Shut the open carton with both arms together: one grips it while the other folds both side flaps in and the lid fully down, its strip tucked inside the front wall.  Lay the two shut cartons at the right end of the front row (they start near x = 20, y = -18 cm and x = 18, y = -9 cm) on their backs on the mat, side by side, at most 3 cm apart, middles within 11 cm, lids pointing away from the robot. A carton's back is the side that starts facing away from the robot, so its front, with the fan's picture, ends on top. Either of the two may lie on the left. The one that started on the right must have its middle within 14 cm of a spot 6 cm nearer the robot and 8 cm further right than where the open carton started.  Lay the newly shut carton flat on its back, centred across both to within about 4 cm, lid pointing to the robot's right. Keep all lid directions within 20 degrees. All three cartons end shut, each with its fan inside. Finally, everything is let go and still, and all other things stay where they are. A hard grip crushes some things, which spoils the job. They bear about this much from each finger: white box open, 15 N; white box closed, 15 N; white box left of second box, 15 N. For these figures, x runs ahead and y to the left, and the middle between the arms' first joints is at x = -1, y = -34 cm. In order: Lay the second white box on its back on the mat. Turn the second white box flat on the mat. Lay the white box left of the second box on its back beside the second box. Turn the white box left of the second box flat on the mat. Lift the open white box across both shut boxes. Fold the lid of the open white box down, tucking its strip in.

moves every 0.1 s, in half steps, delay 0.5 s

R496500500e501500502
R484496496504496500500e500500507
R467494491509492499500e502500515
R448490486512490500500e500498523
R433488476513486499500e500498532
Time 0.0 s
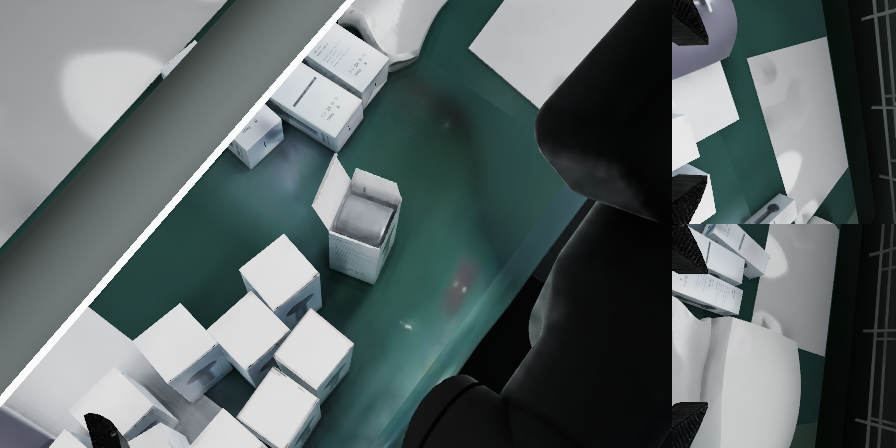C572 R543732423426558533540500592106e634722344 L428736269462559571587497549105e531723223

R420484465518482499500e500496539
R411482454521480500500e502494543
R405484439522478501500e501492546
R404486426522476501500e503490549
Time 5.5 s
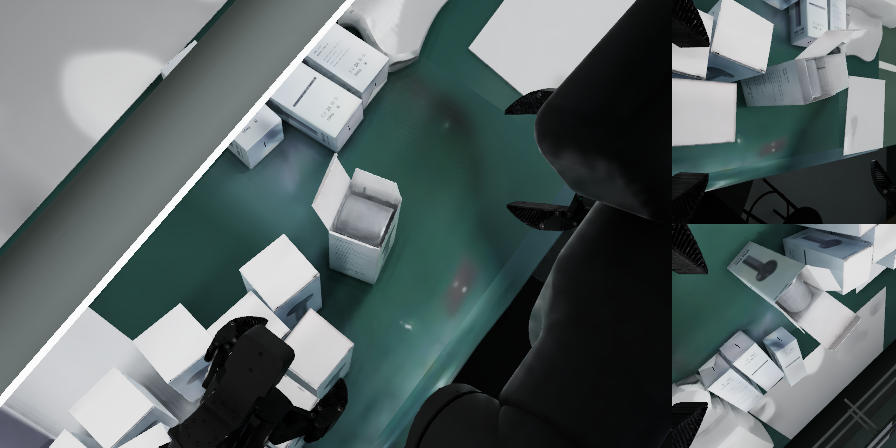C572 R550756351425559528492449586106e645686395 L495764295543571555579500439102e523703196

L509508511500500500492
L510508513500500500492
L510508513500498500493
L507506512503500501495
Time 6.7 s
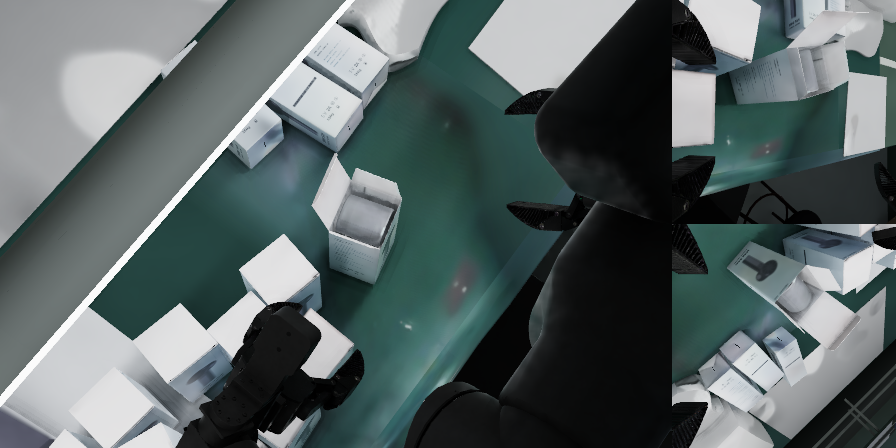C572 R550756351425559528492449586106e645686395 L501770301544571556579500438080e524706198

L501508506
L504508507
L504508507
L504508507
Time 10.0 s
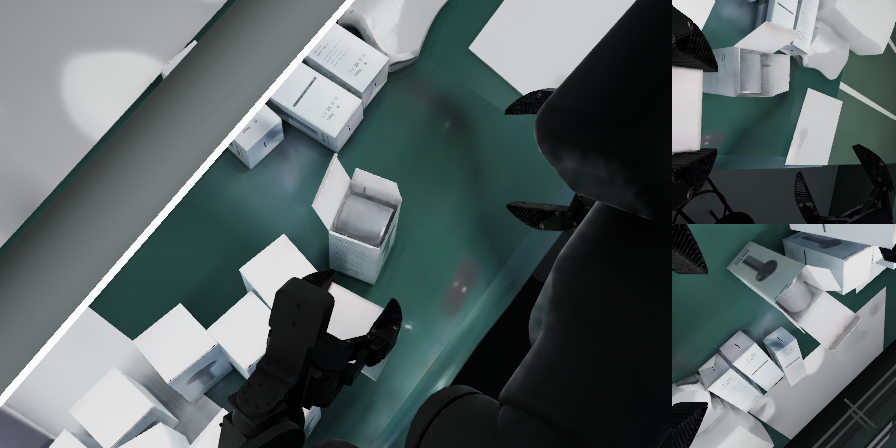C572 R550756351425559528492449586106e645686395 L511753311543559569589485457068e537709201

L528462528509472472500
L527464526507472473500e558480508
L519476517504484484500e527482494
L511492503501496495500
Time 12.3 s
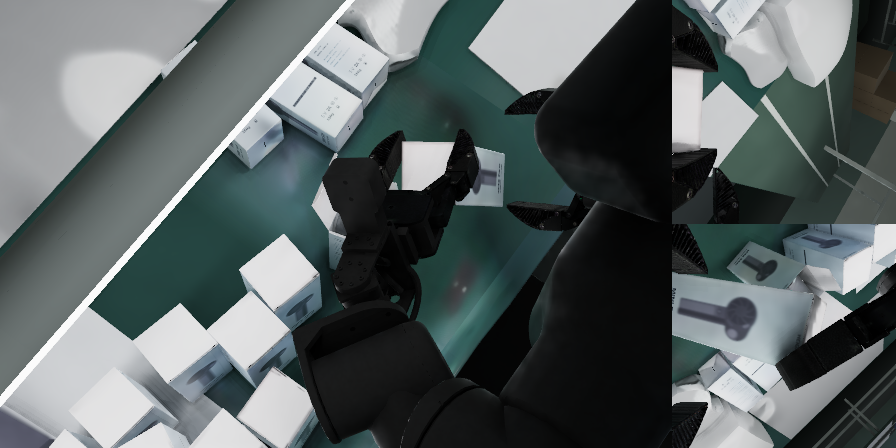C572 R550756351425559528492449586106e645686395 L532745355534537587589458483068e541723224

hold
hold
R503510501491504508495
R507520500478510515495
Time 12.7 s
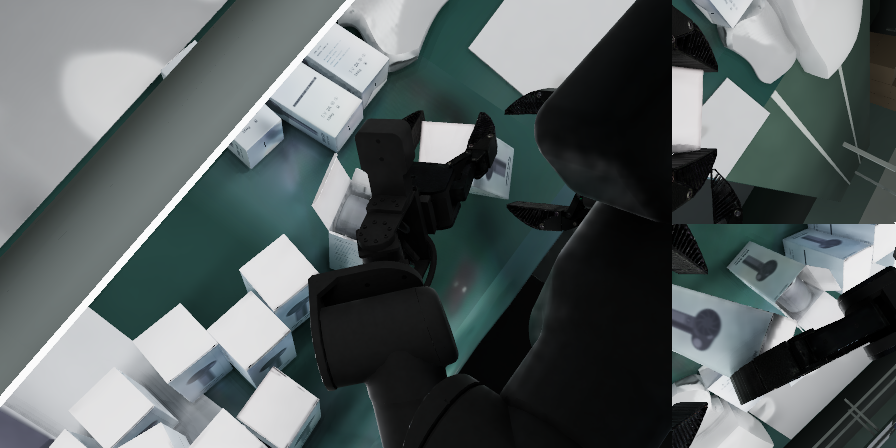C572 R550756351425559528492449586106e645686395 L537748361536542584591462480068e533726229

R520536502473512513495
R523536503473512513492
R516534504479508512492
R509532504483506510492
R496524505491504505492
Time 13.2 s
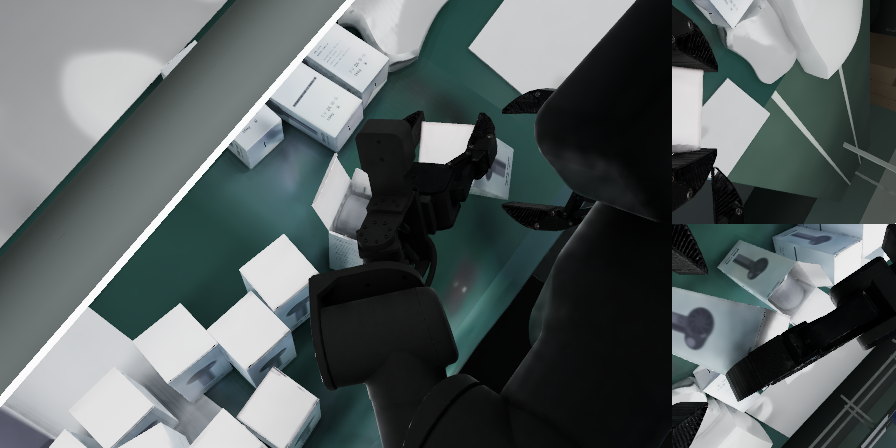C572 R549757351422557527497454589104e645685395 L537748361536542584591463480068e533726229

R486520504497502499492
R488510503500500500494
R487508505
R487510505
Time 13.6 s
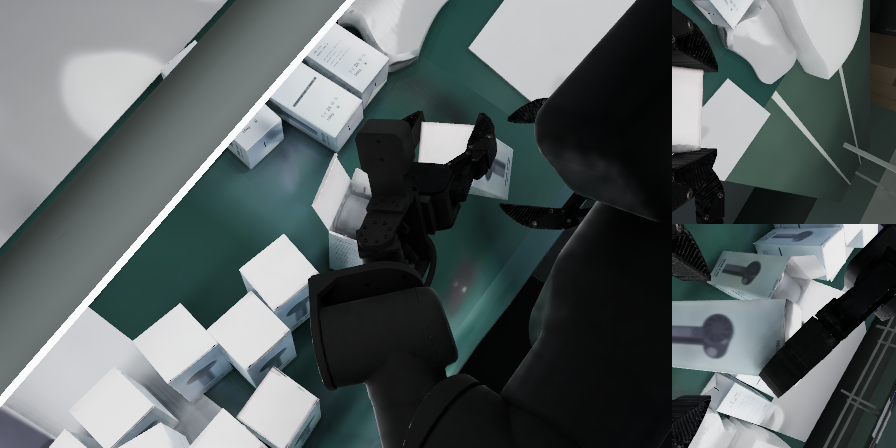C572 R551762352418552524508470595096e647683395 L537748361535542584591463480068e533726229

R482508506
R490506503
R492506502500500500495
R492508502499500498495
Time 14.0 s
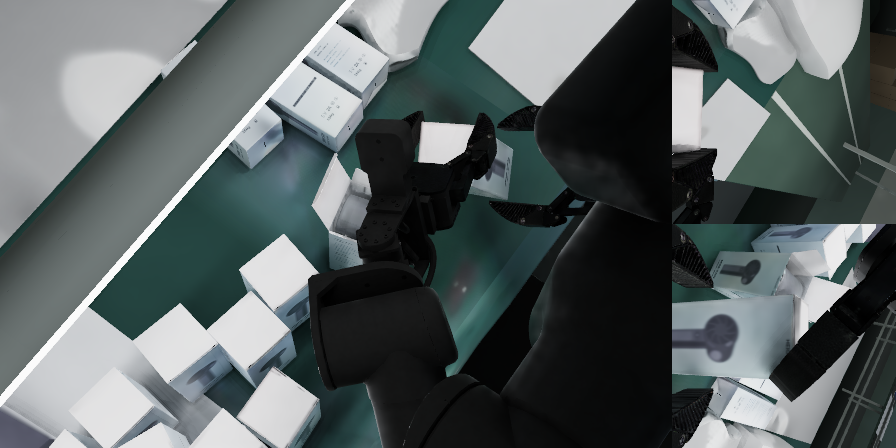C572 R549766352418552523510473596088e646685394 L537748361535542584591463480068e533726229

R489506504502500499495
R489506504
R490506503
R495504503500500500495
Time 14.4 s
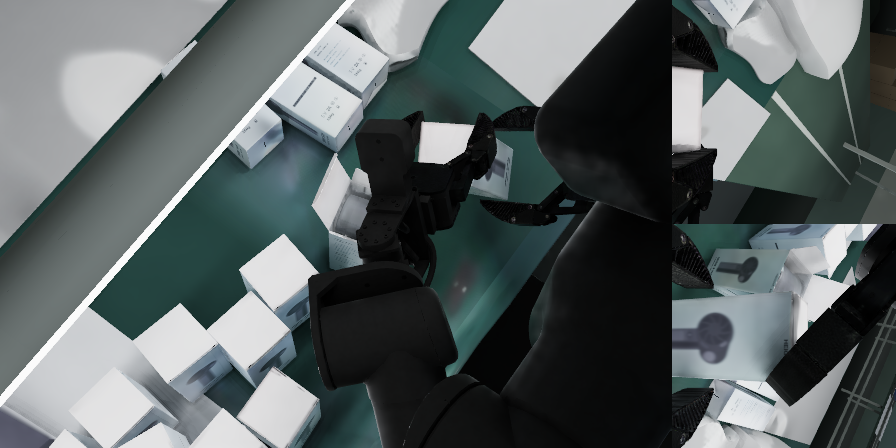C572 R547767353418552523510473596087e646687394 L537748361535542584591463480068e533726229

R499502503500498500495
R499502503499498498495
R499500503500500500492
R499500503500500500492
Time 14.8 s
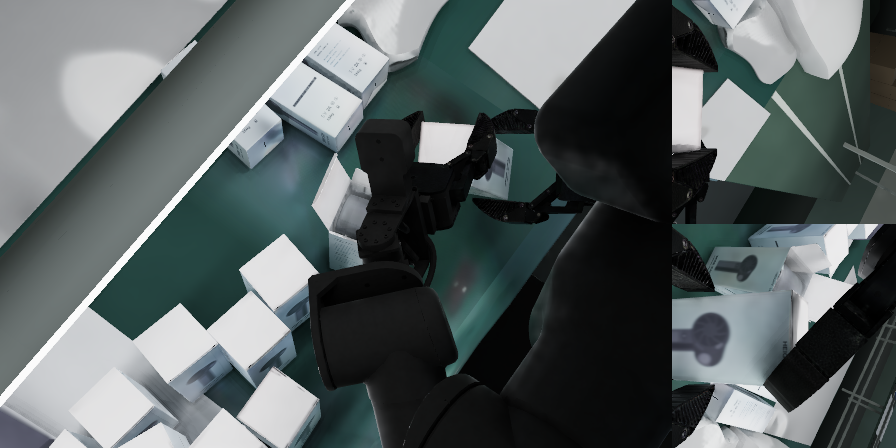C572 R545768353418552524510473596082e645688393 L537748361535542584591463480068e533726229

R500500500500500500492
R500500500500500500492
R502500499500500500492
R500500500500500500495
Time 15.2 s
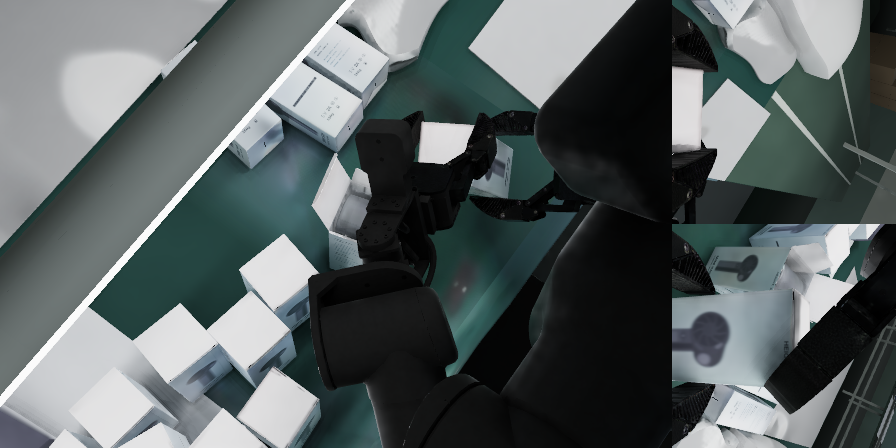C572 R544768353418552523510473596076e645688394 L537748361535542584591463480068e533726229

R500500500500500500495
R500500500500500500506
hold
hold
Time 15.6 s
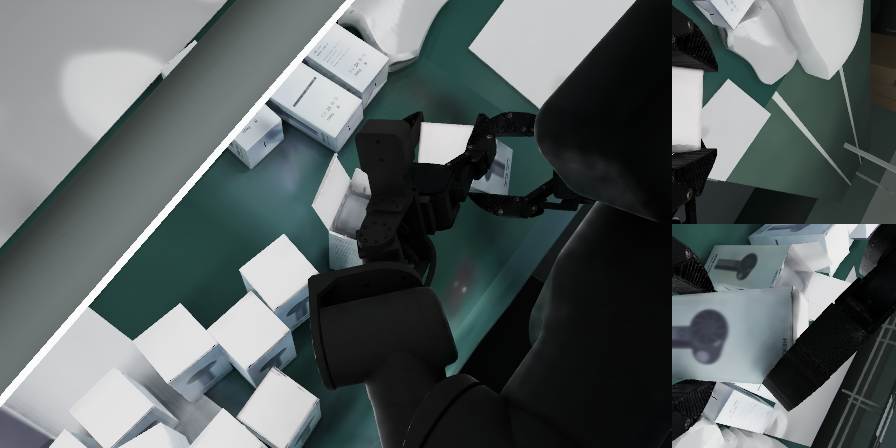C572 R544768354418552523510473596072e645688394 L537749361535542583591463480068e533726229

hold
L500498500500500500514
L500500500500500500513
L500500500500500500511
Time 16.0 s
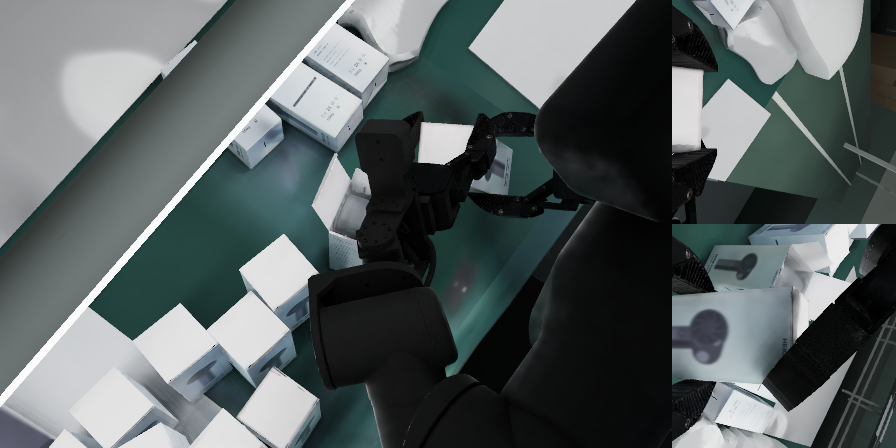C572 R544768354418552523510473596072e645688394 L537749361535542583591463480068e533726229

hold
hold
hold
hold
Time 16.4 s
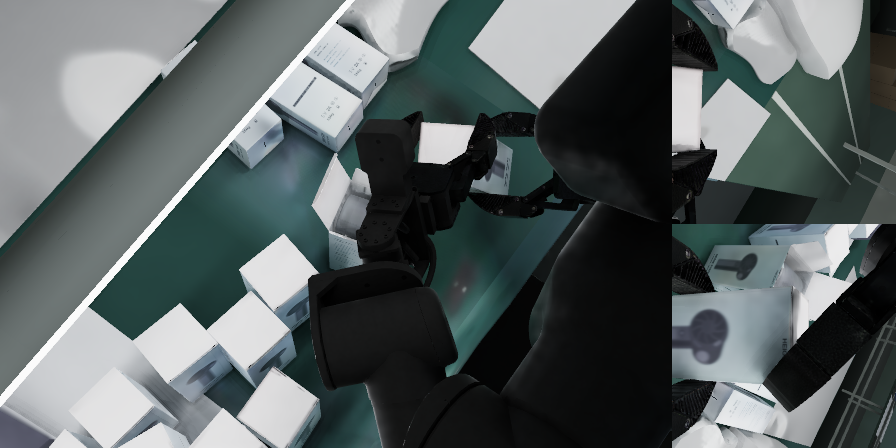C572 R544768353418552523510473596072e645688394 L537748361536542584591463480076e533726229

hold
L481464483
L463428468
L445400465
L444402463
L461438481
L480476498e484500505
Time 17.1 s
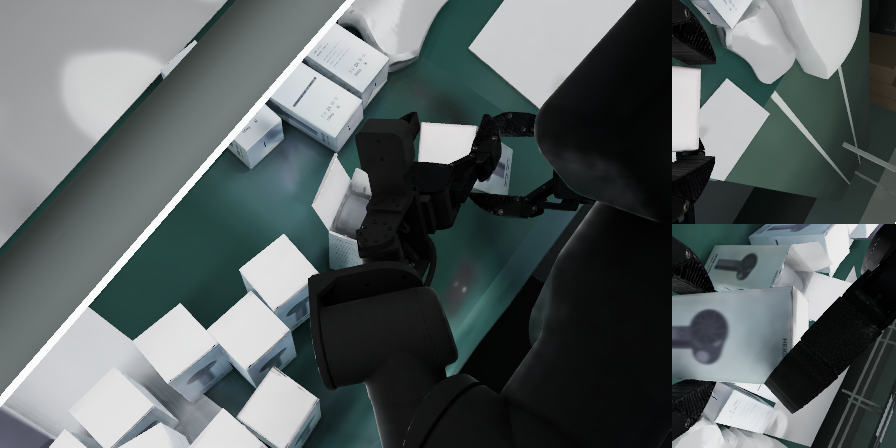C572 R544768353418552523510473596072e645688394 L537747359537543583590461480080e532726229

hold
L496502500
L496502500
hold
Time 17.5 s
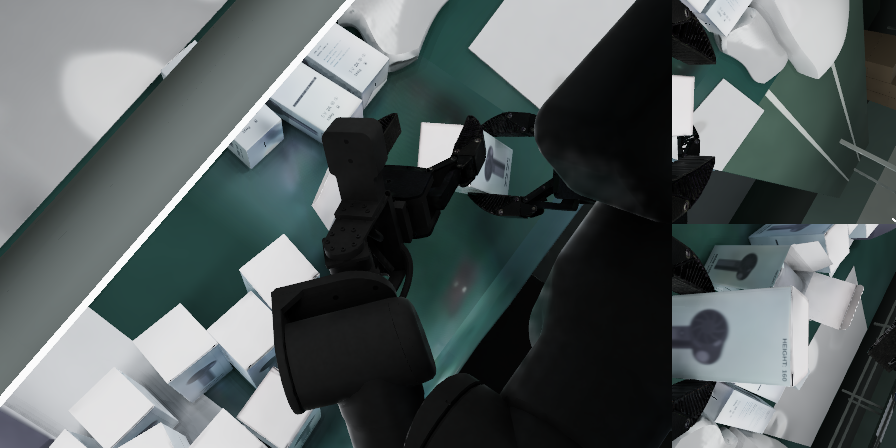C572 R544768353418552523510473596072e645688394 L528730353536542584591463480080e529726231

hold
hold
hold
L487508473498504504500
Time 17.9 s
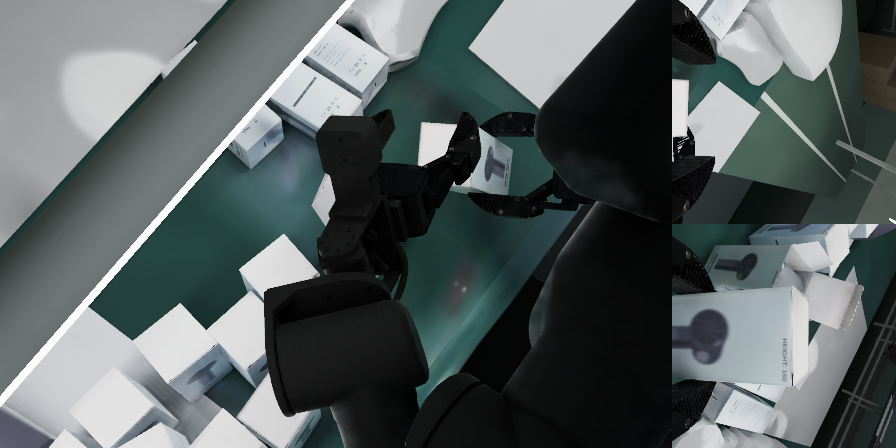C572 R544768353418552523510473596072e645688394 L528730353536542583590462480080e528726231

L474518448498508508500
L467522438497508511500
L470524436496510509500
L470522436497510511500
L470524436495508512500
L470526436494508510500
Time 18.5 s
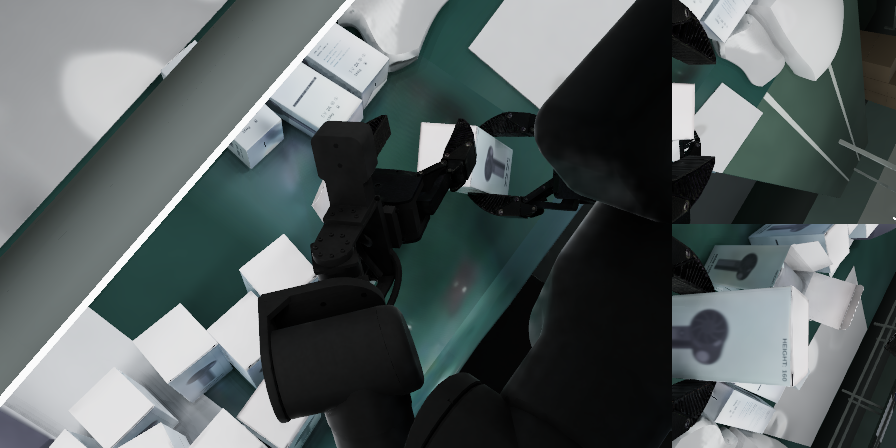C572 R544768353418552523510473596072e645688394 L525731348537543582591465478080e525724226

L469524435496510509500e479442431
L468526437496508509500e481440435
L469528435494508510500
L471528434494510510500
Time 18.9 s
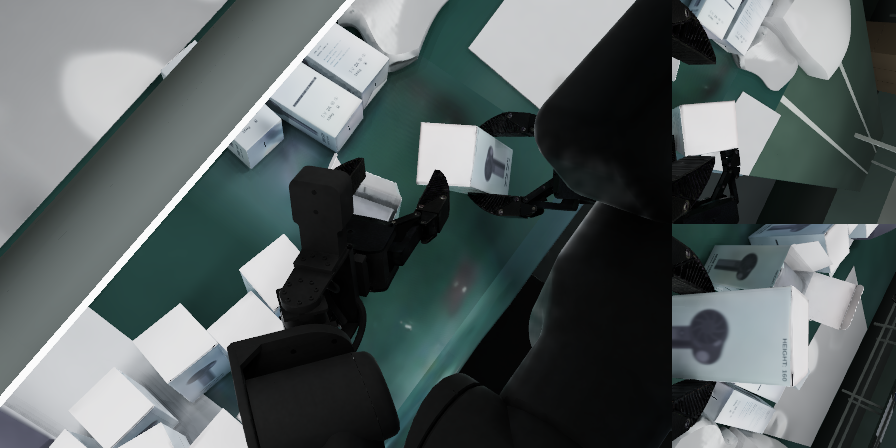C572 R544768353418552523510473596072e645688394 L520735338539547579592471472080e520717213

L470528436496508509500
L468528437495508507500
L467530436493508508500
L465530439494508510500
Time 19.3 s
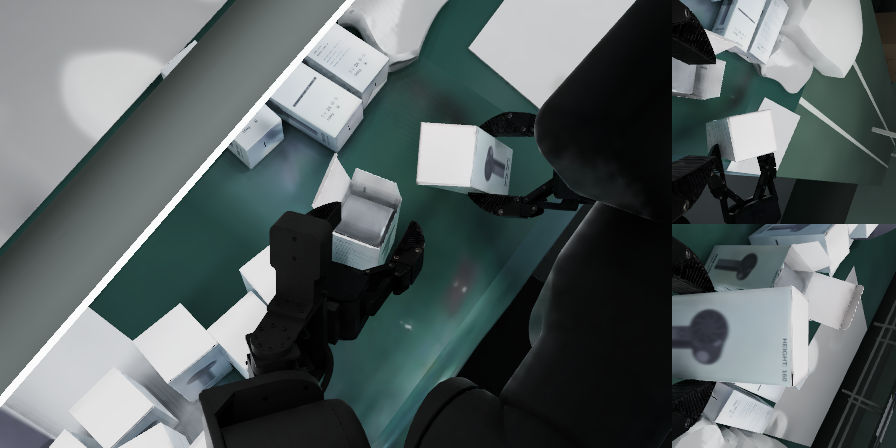C572 R544768353418552523510473596072e645688394 L513739324541552575591478466080e516705199

L465530439496508509500
L464532438496508509500
L465532439496508509500
L466532441496508509500
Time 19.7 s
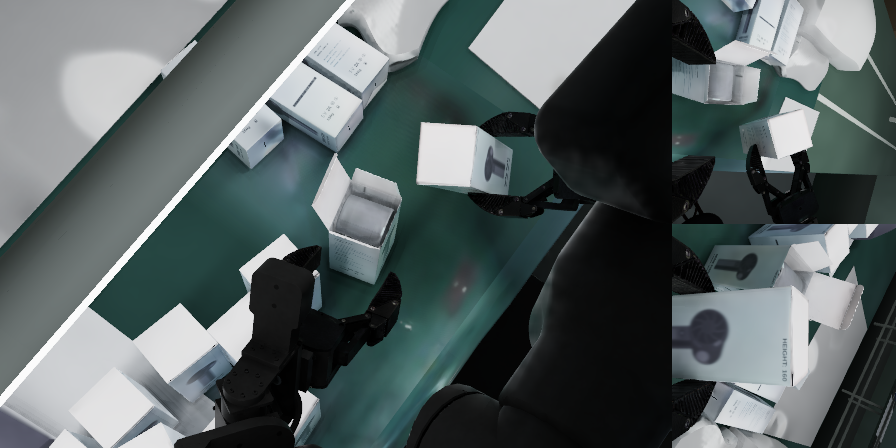C572 R544768353418552523510473596072e645688394 L508743313542556572590482461080e517697192

L463532440496508509500
L464532442495508507500
L464532442496508509500
L464532442496508509500
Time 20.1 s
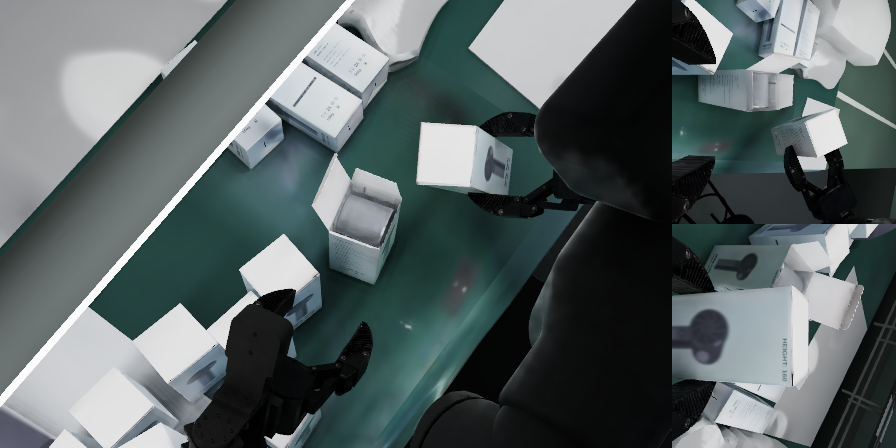C572 R544768353418552523510473596072e645688394 L500749300542561567588489454080e518690188

L466530446495508507500
L477518465496506505500
L483514471499504505500
L484514472499504505500
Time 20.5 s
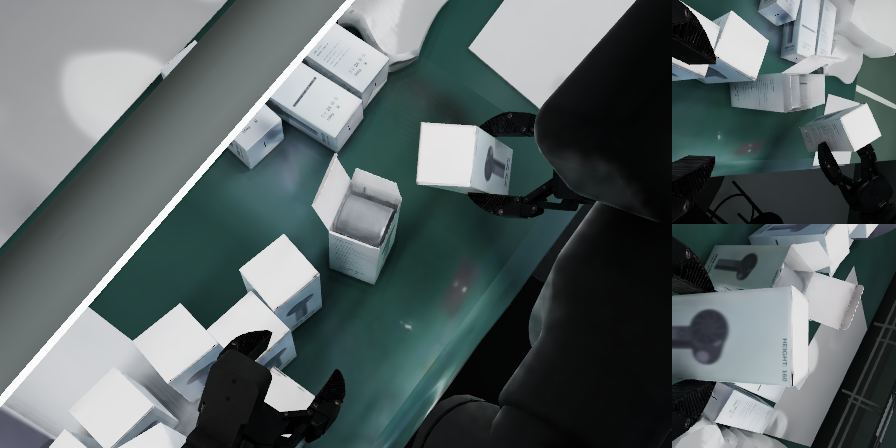C572 R544768353418552523510473596072e645688394 L492755289542565564586494449080e518687186

L484516472498502504500
L487512477498504504500
L491510480
L491508484
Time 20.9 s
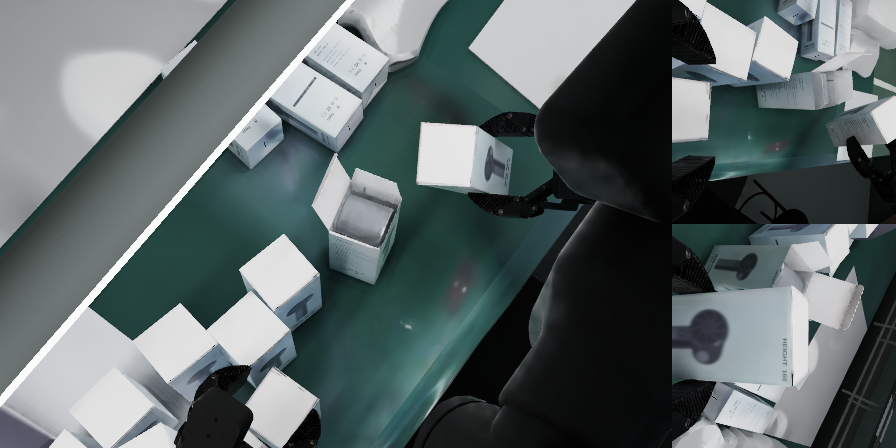C572 R544768353418552523510473596072e645688394 L487759281542568561583498445080e517686186

L493508488498502501500
L495506491
L498506492499502503500
L497506490
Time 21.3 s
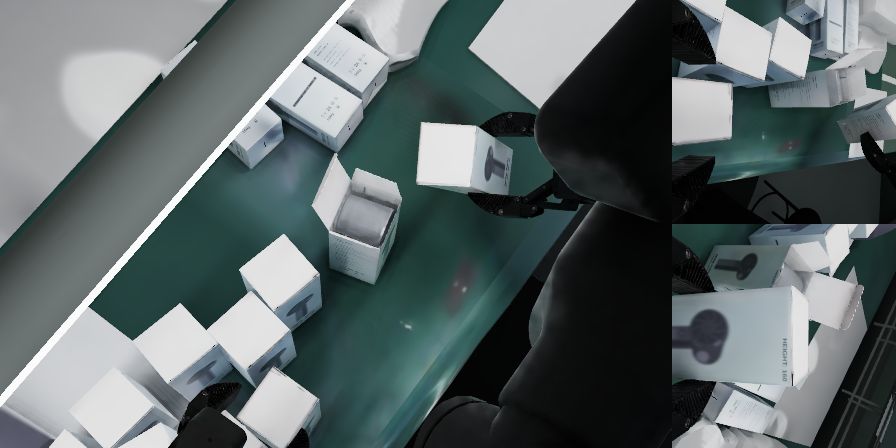C572 R544768353418552523510473596072e645688394 L485761277541569559582499443080e517686185

L497506490
L498504492
L500502496
hold
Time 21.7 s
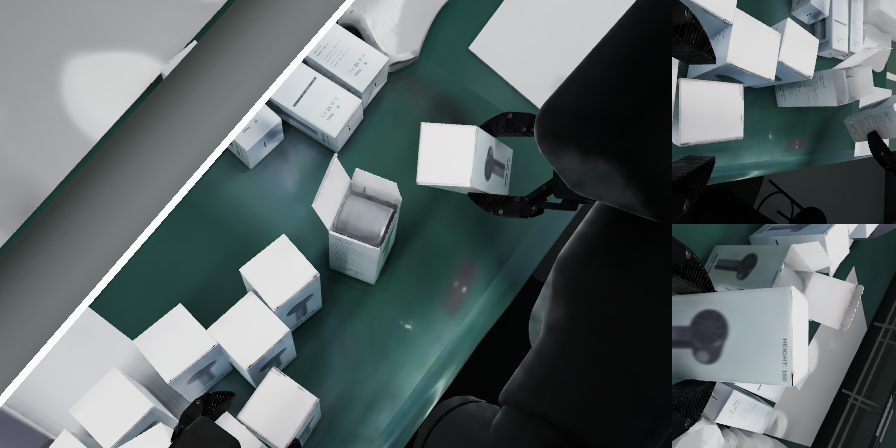C572 R544768353418552523510473596072e645688394 L483762275541570558582499443080e517686186

hold
hold
hold
R506512506491506489500
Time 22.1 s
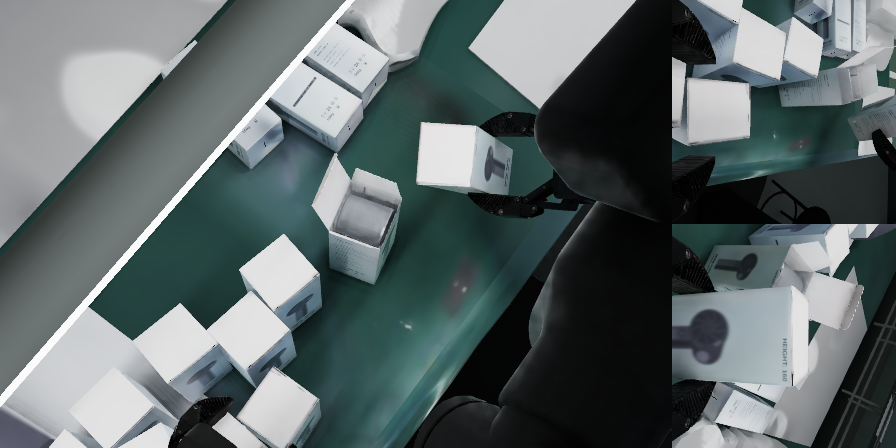C572 R544768353418552523510473596072e645688394 L482763273541571558582500442080e517686186

R509522511484514477500
R505518516482516473500
R498514517483516475500
R499514519483516475500
R499514519483516475500
R497514518484516477500
R497516518484516477500
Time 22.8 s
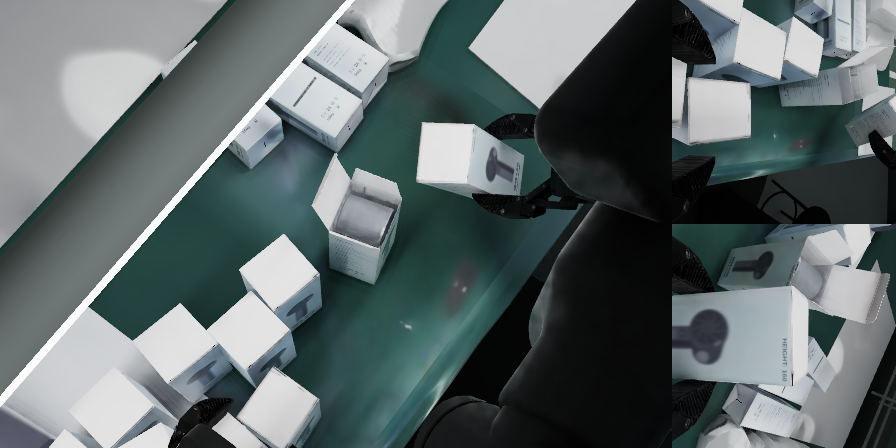C572 R547773354427564523513479597072e644688394 L482763273541571558582500442080e517686186

R498518520483516475500
R498518524483516475500
R495518524484516477500
R496522521486516476500
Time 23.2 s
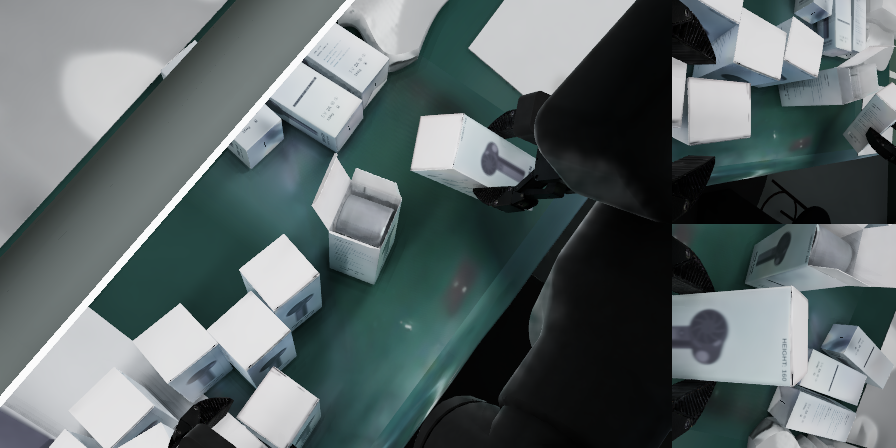C572 R550778357445581521521489597072e641688397 L482763273541570558582500442080e517686186

R489526513485518474500
R481528504485518474500
R472530495485518474500
R470532487485518474500
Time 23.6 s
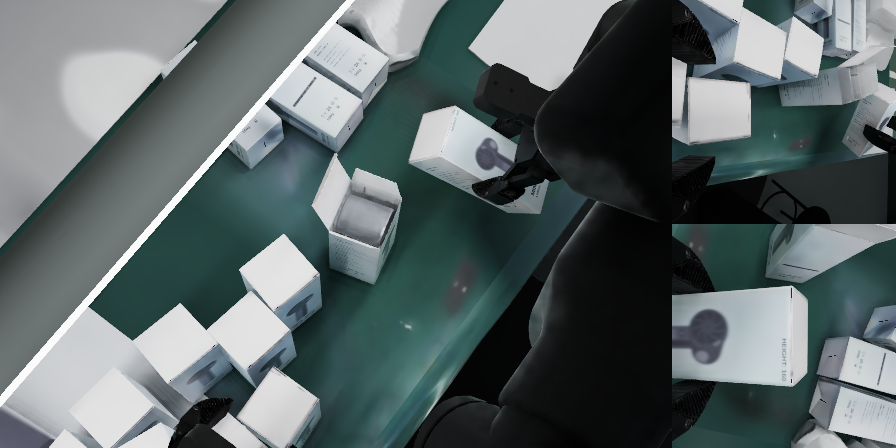C572 R551783360464592514531497595072e636691398 L482763273541570558582500442080e517686186

R466534485485520474500
R468536484487520473500
R471536486489516476500
R479532487489512481500e440516496
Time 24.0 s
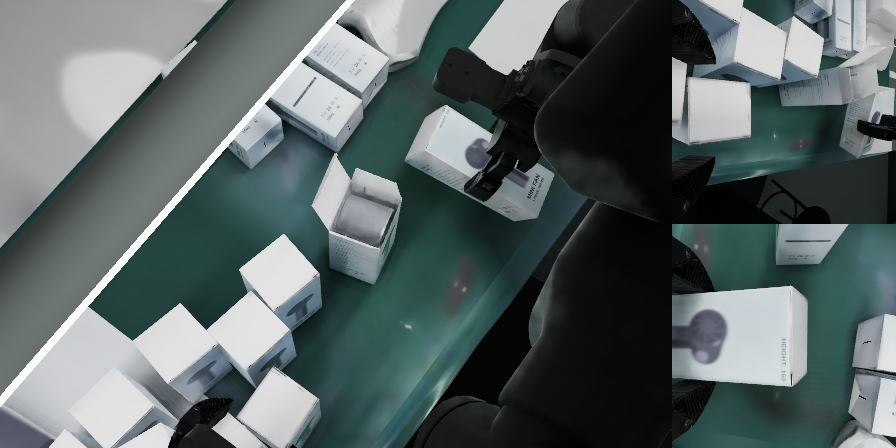C572 R551789360488599504544501590072e626699397 L482763273541570558582500442080e517686186

R489524493492508486500e456502504
R491520501498504492500
R495518499
R497518495499502498500
